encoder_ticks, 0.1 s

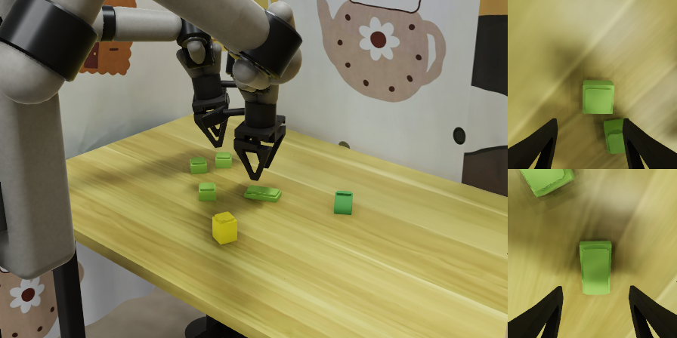R joints -50 15 -67 -74 -25 30 -70, 492 -32 58, -1 0 -100, 95 32 -1, 55. L joints -42 15 -41 -66 -7 62 -51, 554 126 60, 10 -14 -99, -78 -63 1, 55. Camera -566 -865 685, 71 57 -42, 63 -78 0
1479,2220,1282,1201,1762,2391,1246,55,1574,2214,1580,1295,1974,2757,1471,55

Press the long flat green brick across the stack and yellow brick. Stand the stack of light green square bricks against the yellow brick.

1480,2221,1282,1200,1762,2391,1250,56,1574,2212,1581,1297,1972,2754,1471,56
